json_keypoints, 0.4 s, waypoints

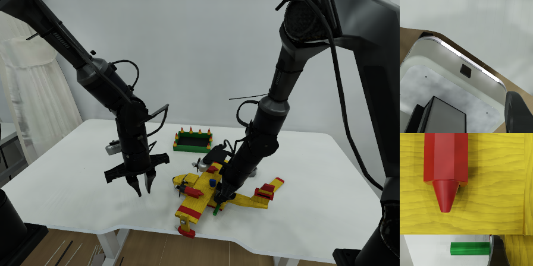R 247 -74 51, 11 35 -93, 95 -32 -1, 44. L 178 124 119, -1 -1 -100, 58 -82 0, 17. Camera -175 -57 511, 85 9 -52, 11 -99 0
{"right": {"points": [234.1, -115.4, 162.7, 216.7, -63.3, 51.3, 277.4, -83.8, 50.7]}, "left": {"points": [179.7, 124.4, 239.1, 188.9, 108.4, 119.1, 167.3, 139.1, 119.2]}}

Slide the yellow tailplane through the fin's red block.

{"right": {"points": [239.5, -112.0, 157.0, 245.4, -62.6, 47.3, 264.4, -68.9, 47.3]}, "left": {"points": [179.9, 124.4, 239.3, 189.8, 108.8, 119.2, 167.6, 139.7, 119.4]}}
